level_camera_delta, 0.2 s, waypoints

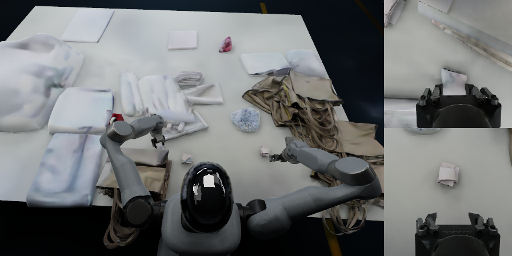R 543 1201 549, 2 97 25, 100 -1 -3, 68. L -209 1326 709, -2 100 0, -91 -2 -41, 46. Camera 1343, 1 84 55, 100 -2 0

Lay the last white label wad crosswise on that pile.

R500500500500500500501 L500499502500500500494
